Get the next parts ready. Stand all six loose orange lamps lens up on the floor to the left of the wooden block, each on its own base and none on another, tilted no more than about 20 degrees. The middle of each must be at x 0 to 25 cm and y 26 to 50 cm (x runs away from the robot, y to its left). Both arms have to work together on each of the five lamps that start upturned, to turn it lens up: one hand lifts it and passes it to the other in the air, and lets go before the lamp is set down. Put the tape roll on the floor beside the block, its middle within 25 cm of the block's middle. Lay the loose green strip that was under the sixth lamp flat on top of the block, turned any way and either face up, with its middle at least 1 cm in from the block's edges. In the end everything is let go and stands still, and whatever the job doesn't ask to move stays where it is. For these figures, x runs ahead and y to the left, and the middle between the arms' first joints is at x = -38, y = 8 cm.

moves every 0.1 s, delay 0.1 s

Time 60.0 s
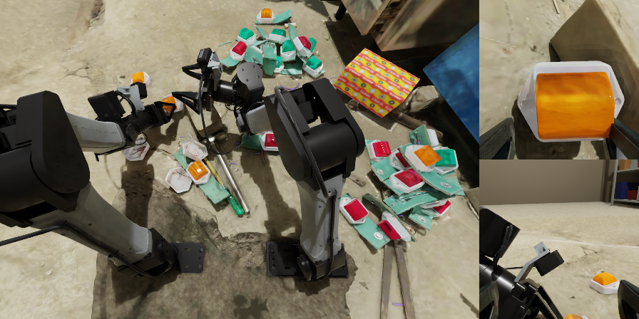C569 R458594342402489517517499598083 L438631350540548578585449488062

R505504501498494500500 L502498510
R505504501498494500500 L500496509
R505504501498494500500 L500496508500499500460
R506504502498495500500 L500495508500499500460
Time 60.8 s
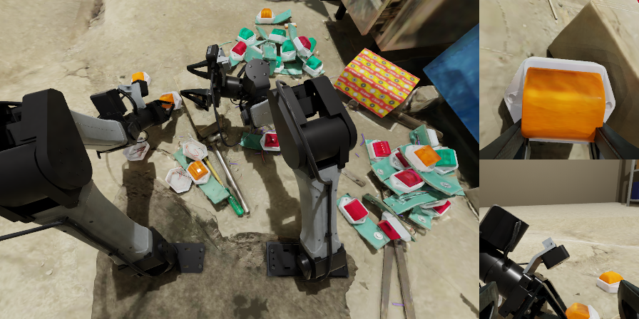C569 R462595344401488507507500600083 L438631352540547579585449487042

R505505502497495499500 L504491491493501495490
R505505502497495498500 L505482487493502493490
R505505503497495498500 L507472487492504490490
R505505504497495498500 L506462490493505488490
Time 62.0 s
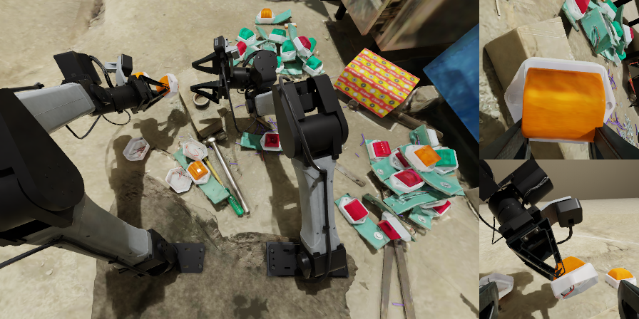C569 R466595348401491493493502600083 L444608349564546561563422493042

R502503502497498498500 L522478490483506480490
R502503502498498499500 L522485488483505482490
R501503502498498499500 L521485490484505483490
R502503503 L520482494486505485490
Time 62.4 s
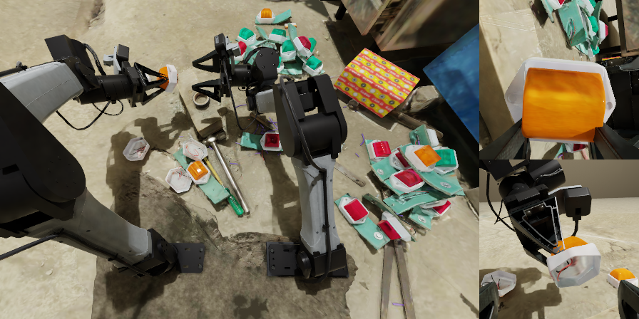C569 R467595349401492490490501600083 L447601348573542553550413501042

R502504502497499500500 L518481497489504488490
R501504502 L517483497491504490490
R501505502 L515485498493503491490
R500505502 L514487500494503492490
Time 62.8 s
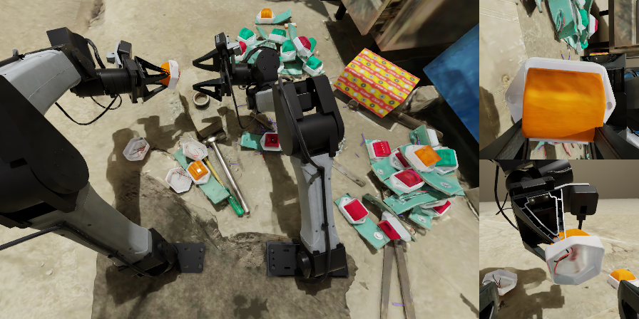C569 R467595349401491489489501599083 L449598349578540548543410505042

R499505502498499500500 L515488500495503493490
R498506503 L516488501496504494490
R499507503 L514489500497503495490
R499506502496500499500 L511490499497503496490
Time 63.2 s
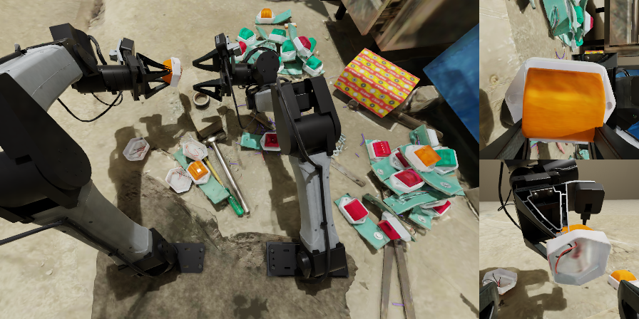C569 R467595349401491488488500599083 L451596349580539546541409506042

R499503502497500499500 L509492497497502496490
R499502502497501499500 L508492498497502496490
R499502502497501500500 L508492498497502496490
R499502502497501500500 L508492498497502496490
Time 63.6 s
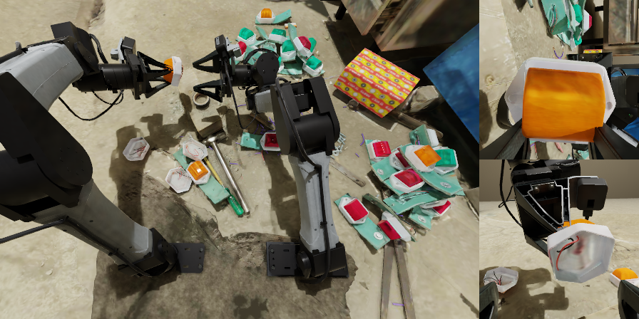C569 R467596349401491487487501599083 L452596350580539545540409507042

R499501502 L508492498498502496490
R499501502497501500500 L508492498498502497490
R499502502497501500500 L508492498498502497490
R499502502497501500500 L508492498498502497490
R499502502497501500500 L508492498498502497490
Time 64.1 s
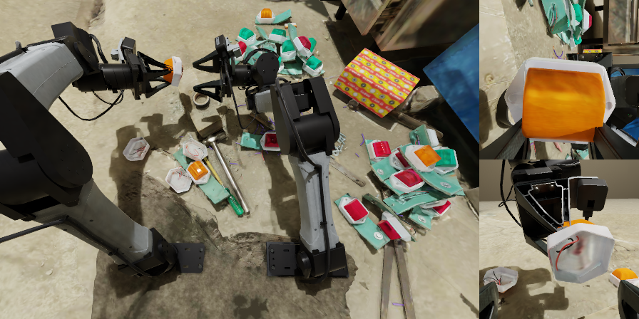C569 R467596349401491487487500599083 L452596349581539545540409507041

R499502502497501500500 L508492498499502497490
R499502502497501500500 L508492498499502497490
R499502502497501500500 L508492498499502497490
R499502502497501500500 L508492498499502497490
R499502502497501500500 L508492498499502497490
R499501502 L507493498499501497490
L505494499
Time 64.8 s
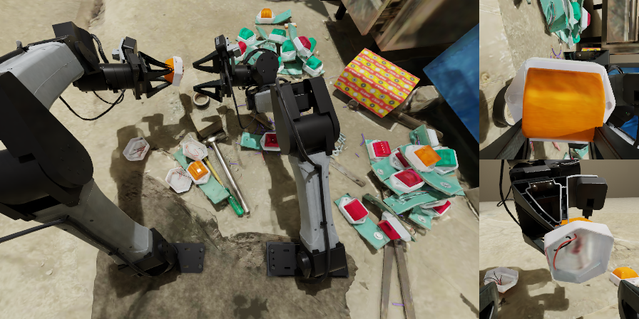C569 R467596349401492487487501599083 L453596349581538544539408507041

L502495499
L501496499
L501496499
L501496499
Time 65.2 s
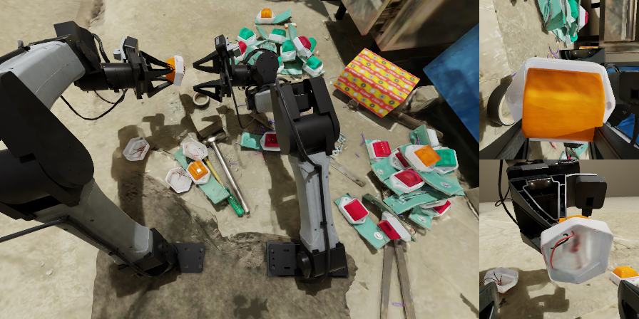C569 R467597349401492488488502599083 L454595349582537543538408508041

L500496499
L501496499
L501496499
L500497499
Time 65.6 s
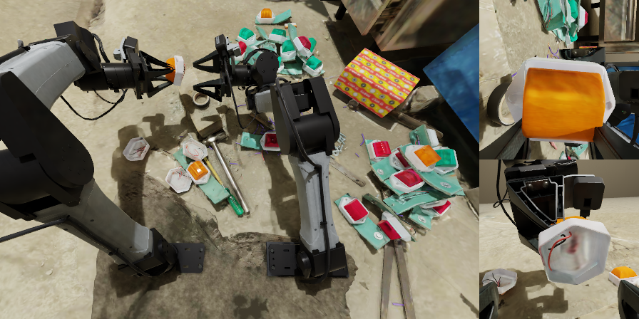C569 R467596350401491489488503599083 L454595349582537543538408508041

R499505501501499499500 L500496499
R496508503502498497500 L501497499
R492508506505498497500 L500497499
R489506508509497498500 L500497499
R486501509512497498500 L501496499
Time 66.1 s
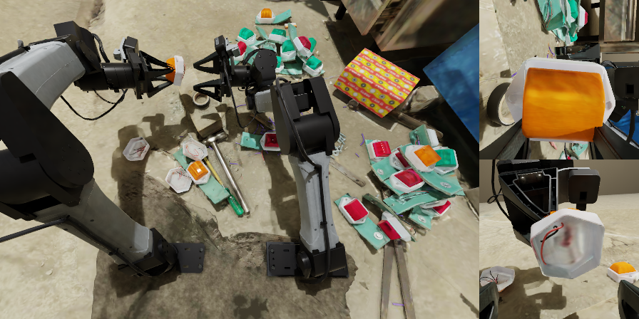C569 R466598352401493489489503599083 L454595349582537543538408508041

R482501508513497499500 L500497499
R479501502510496498500 L500497499
R478499499508497499500 L500497499
R479500497505497499500 L501497499
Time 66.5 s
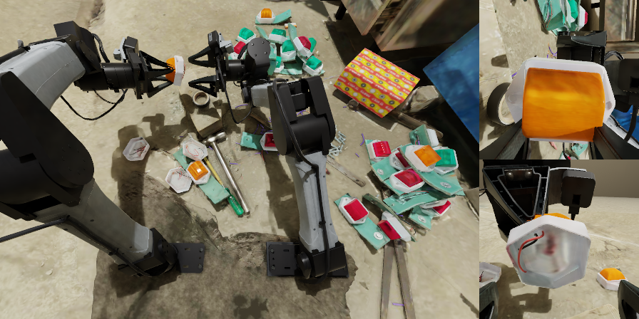C569 R462598355401495488488495599083 L454595349582537543538408508041

R482498496504498500500 L501497499
R485495497505499501500 L500496499
R488494497505499501500 L500497500
R489493497505498501500 L501497500
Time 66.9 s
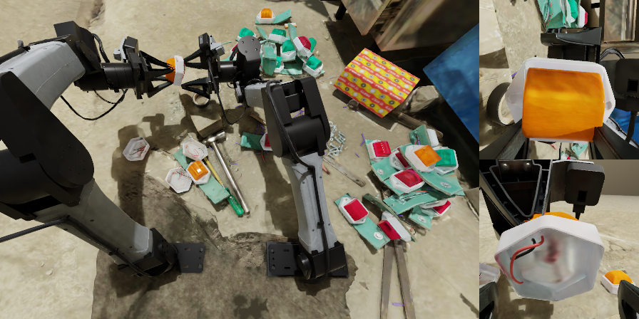C569 R457599354401496487487495599083 L454595349582537543537408508041

R489492496505498501500 L501496499
R489491496506498501500 L500497499
R489492495505498501500 L500497499
R490491495505497501500 L500497500
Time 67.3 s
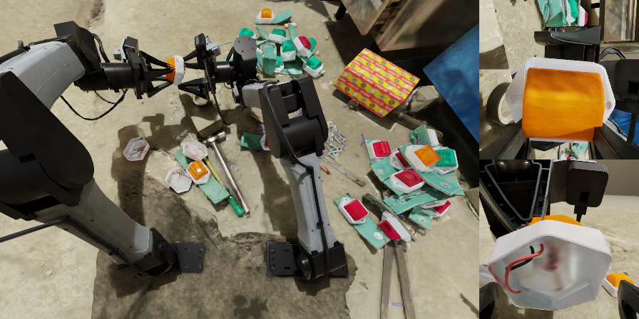C569 R455599353401496487487495599083 L454595349582537543537408508041

R493490496506497501500 L500497499
R495490497506498502500 L500496500
R496492497505498501500 L500497499
R497492497505498501500 L501497499
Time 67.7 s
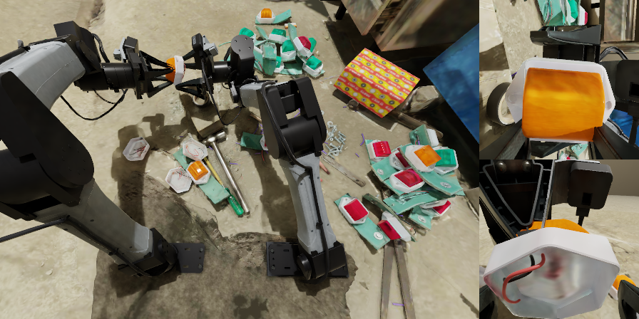C569 R454599353401496486486494599083 L454595349582537543537408508041

R497493497505498501500 L500497499
R497492497505498501500 L500497499
R497492497505498501500 L500497500
R497492497505498501500 L500497500
R497492497505498501500 L500497500
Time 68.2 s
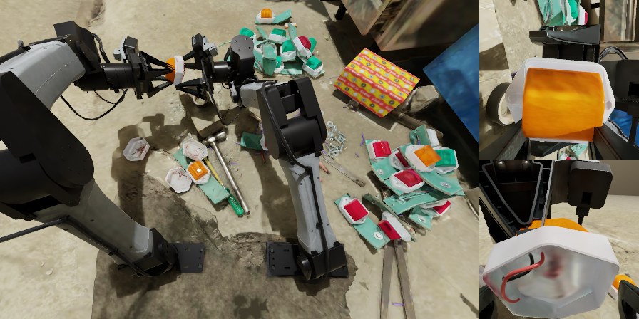C569 R454599353401496486486495599083 L454595349582537543537408508041

R497492497505498502500 L500497499
R497491497505498502500 L500497499
R497491497505498502500 L500497500
R497493497505498501500 L500497499
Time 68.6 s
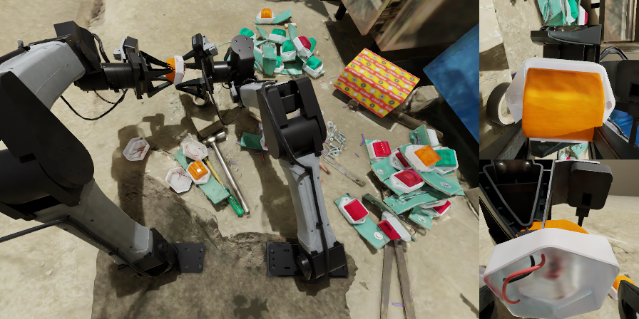C569 R454599353401496486486494599083 L454595349582537543537408508041

R496493497505498501500 L500497499
R497493497505498501500 L500497500
R497493497505498501500 L500497499
R496493497505498501500 L500497499
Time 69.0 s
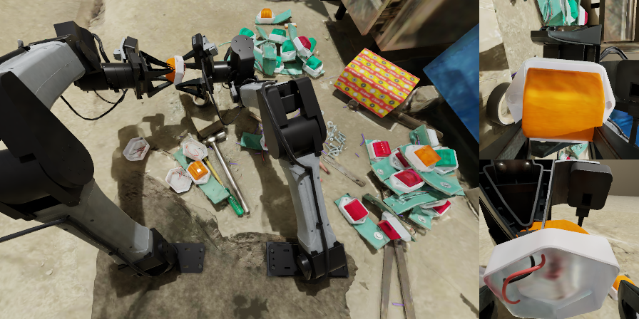C569 R454599353401496486486494599083 L454595349582537543537408508041

R497493497505498501500 L500497500
R497493497505498501500 L500497500
R497492497505498501500 L500497499
R497492497505498501500 L500497499
R497492497505498501500 L500497500
R497492497505498501500 L500497499
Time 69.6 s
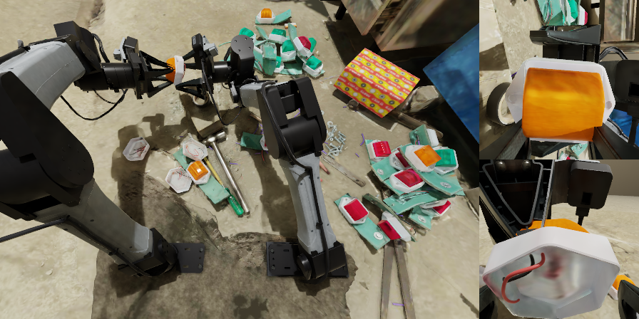C569 R454599353401496486486494599083 L454595349582537543537408508041

R497492497505498501500 L500497500
R497492497505498501500 L500497499
R497491497505498502500 L500497499
R497491497505498502500 L500497499
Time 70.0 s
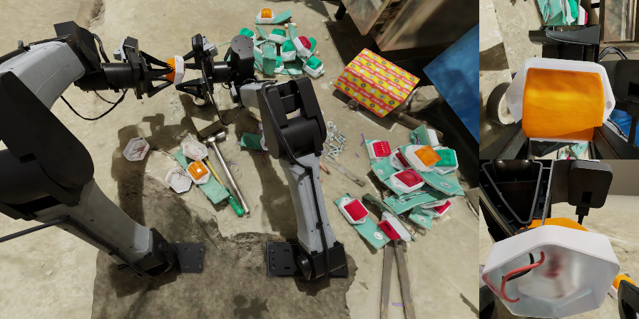C569 R454599353401496486486494599083 L454595349582537543537408508041

R496489496505498502500 L500497499
R494487496505498501500 L500497499
R494488496505498501500 L500497500
R495488496505498501500 L500497500
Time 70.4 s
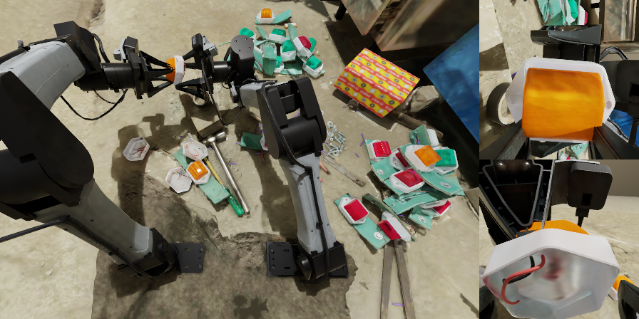C569 R453599353401496486486494599083 L454595349582537543537408508041

R496487496505498502460 L500497500
R497486497506498502460 L500497500
R497486497506498502460 L500497499
R497486497506498502460 L500497499
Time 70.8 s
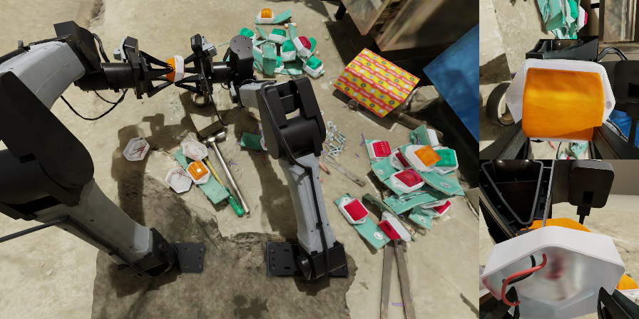C569 R453599353401496486486495599055 L454595349582537543537408508041

R497486497506498502460 L501497499
R497486497506498502460 L501497499
R497486497506498502490 L500497499500500500523
R497486497506498502490 L500497499500500500523
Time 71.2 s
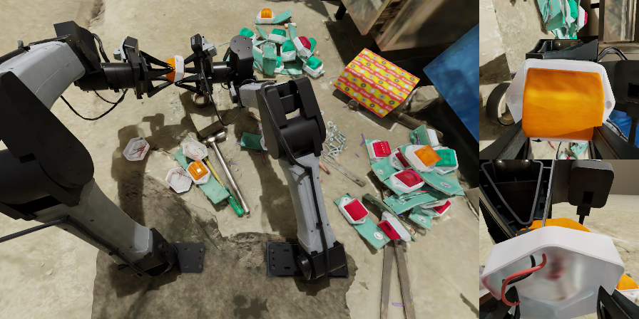C569 R453599353401496486486495599055 L454595349582537543537408508041

R497486497506498502490 L500498499500500500521
R497491496504498501490 L500498500
R498495496
R498496496
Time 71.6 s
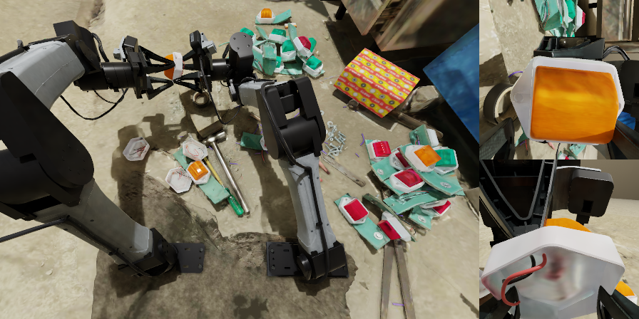C569 R453597353401495486486492599055 L454594349583536543536407507062

R498496496 L497498492499501501500
R498496496 L494497485499503501500
R498496497 L487495487499503501500
R500496498 L482495491498502500500
R503497500 L482500495
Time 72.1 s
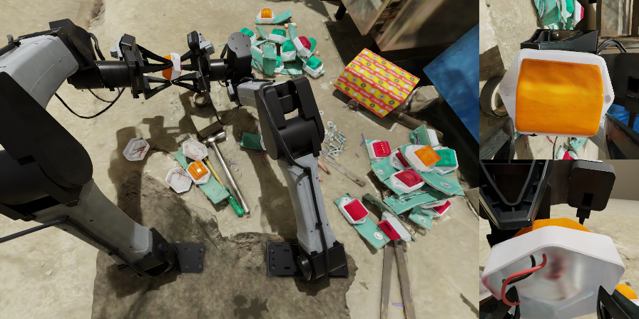C569 R452596352401495484485491598055 L454592347583537542537407507062

R504498502 L485509498496500499500
R504498502 L488513498496500499500
R504498502 L488511501497500499500
R504498502 L487509502
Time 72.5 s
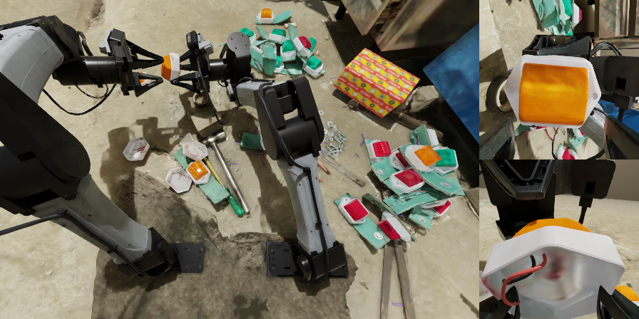C569 R451596351401495484484491598055 L449589347583537542538408506062

R504498502 L489509502
R504498502 L490510502498499499500
R504498502 L491510502
R504498502 L490509504499499499500
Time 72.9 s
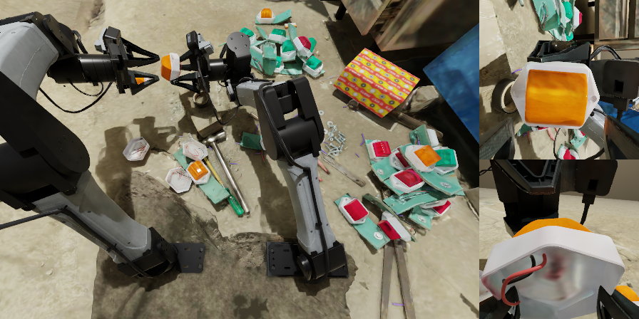C569 R451596351401495483484491598055 L446589348583537542538408506062

R503498501 L491509503
R502498500 L492510502
L494511501
R501498500 L495511501
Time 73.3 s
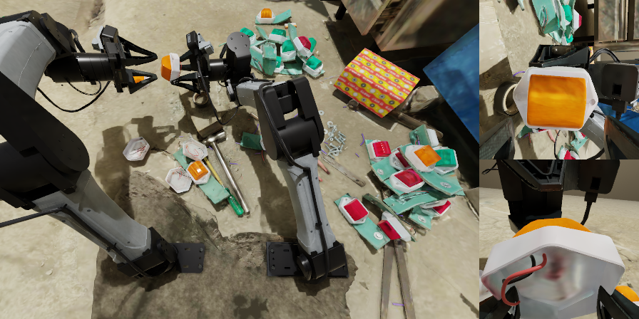C569 R451596351402496483484490598055 L445588349583537543538408505062

R501498500 L495511501
R501498500 L495511500
R501498500 L495511500
R501498500 L495511500
R501498500 L495511501
R501498500 L495511501
L495511500
L495511500
L495511501
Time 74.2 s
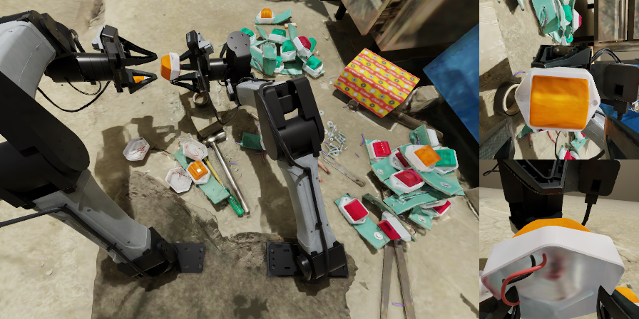C569 R451595351402495483484490598054 L445588349583537543538408505062

R501502500 L495511501
R501503501 L495511500
R501503501 L495511500
R500503501 L495511500
R500503500 L495511500
R500503500 L495511501
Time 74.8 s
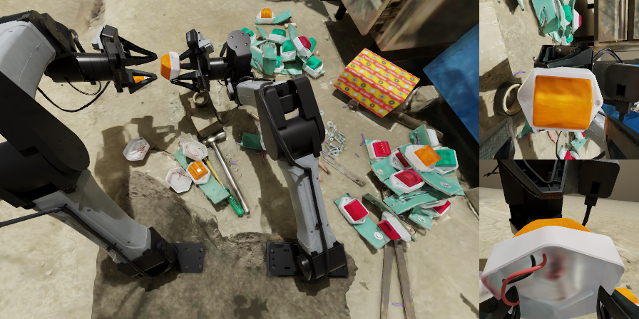C569 R451595351402495483484490598054 L445588349583536543538408505062

R500503500 L496510501
R500502500 L498506500
R500502500 L499503500
R500502500 L499502500
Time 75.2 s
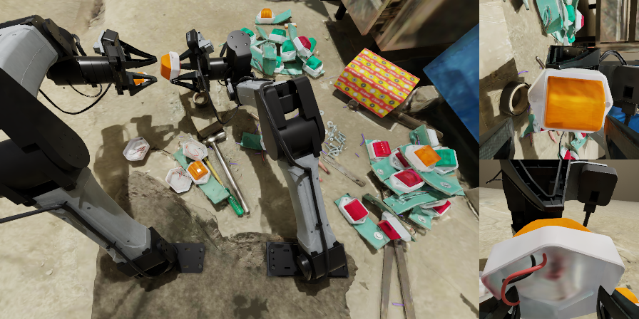C569 R451595351402495483484490598054 L444591349583536543537407507062

R500502500 L499502500
R500502500 L499502500
L499502500
L499502500
L499502500
L500497503507499500500
L500492505514498500500
L503492502514498501500
L504486499513497502500
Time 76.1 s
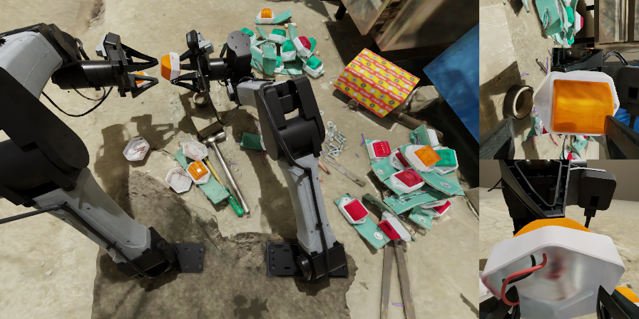C569 R451595351402496483484490598054 L444593349583534544536407504062

L504480503511497503500
L505482507508497502500
L510487511506498502500
L515493511505499502500
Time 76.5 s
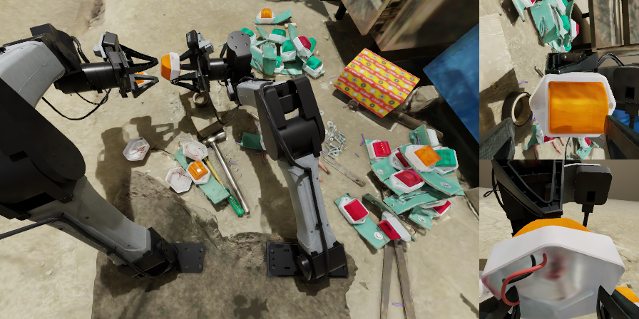C569 R451595351402496483484490598054 L444592349581532549537407499062

L522495508504500501500
L524494506504501502500
L519493503503501502500
L516494502502501503500
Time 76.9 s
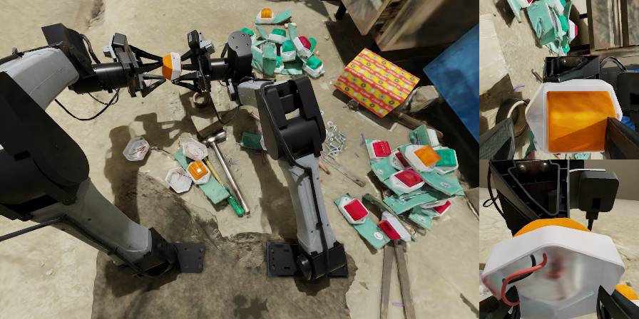C569 R452596352401496484484491598054 L449593352582530549535406498062

L511495500502500503500
L507495499502499503500
L505495499502499503460
L505495499501499503460
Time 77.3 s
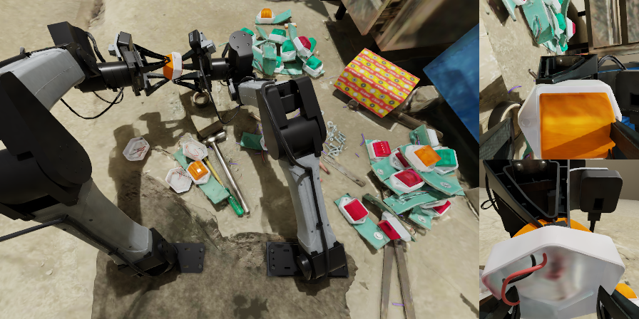C569 R452596352401496484484491598054 L451593352583528548534406496054

R499498500 L503499499500499504460
R500497501 L502501499499498504462
R500497501 L503501499499498504462
R500497501 L502501499499498504462
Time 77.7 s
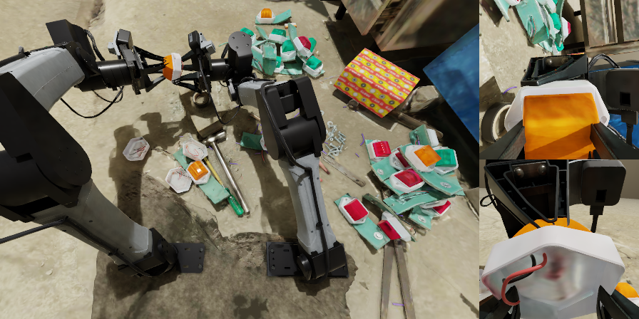C569 R452596352401496484484492598054 L452592352584527548534406495039

R500497500502500501526 L502501499499498504490
R500497500502500501526 L502501499499498504490
R500497500502500501523 L502501499499498504490
L503500499500499504490
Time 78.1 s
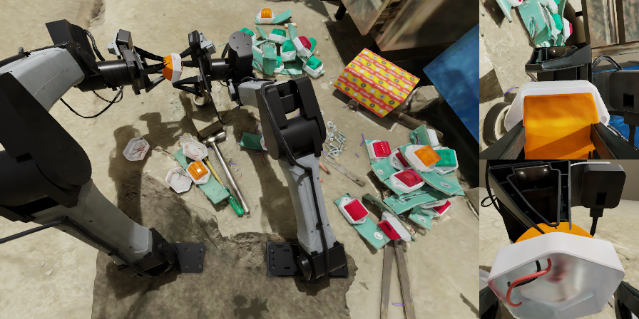C569 R452596352401496484484490598079 L452592352583528548535406496039

L504497499
L504495499
R506498499499498500500 L498499496500500504490
R514496496500497500500 L492503492498499506490
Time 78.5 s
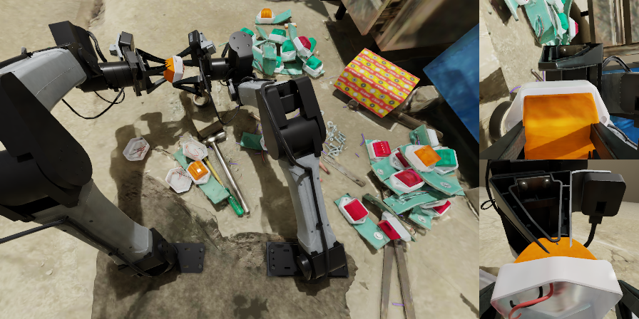C569 R452595352401495484484489598079 L452594352582531548536407497039

R522501506501501500500 L485507494497498510490
R527509515501505500500 L479509498498497514490
R527517512495511498500 L472510503498496518490
R523523504490513496500 L469516504497495520490
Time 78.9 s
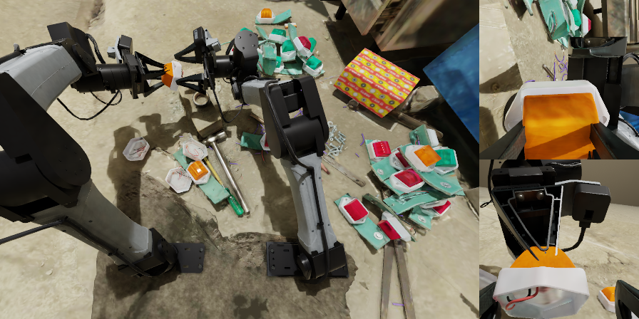C569 R457594353401494486486487598079 L449596351578539548544410502039

R512528486486515493500 L467524505494495522490
R505524476488516491500 L465529506493494523490
R500520466489515489500 L464530506492494523490
R496519462490514487500 L464528505493494523490
